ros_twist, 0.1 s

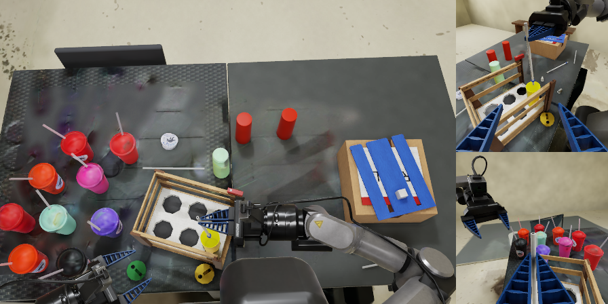R 286 89 340, 6 99 -9, 100 -6 -3, 6. L 184 249 317, 50 -80 -34, -85 -53 0, 75. Camera 67 30 1308, 38 -1 -92, -3 -100 -1

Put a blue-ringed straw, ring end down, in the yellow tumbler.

right_twist: {linear: {x: -0.002, y: 0.002, z: -0.050}, angular: {x: 0.00, y: 0.00, z: 0.00}}
right_gripper: {position: 0.000}
left_twist: {linear: {x: 0.000, y: 0.000, z: 0.000}, angular: {x: 0.00, y: 0.00, z: 0.00}}
left_gripper: {position: 0.076}
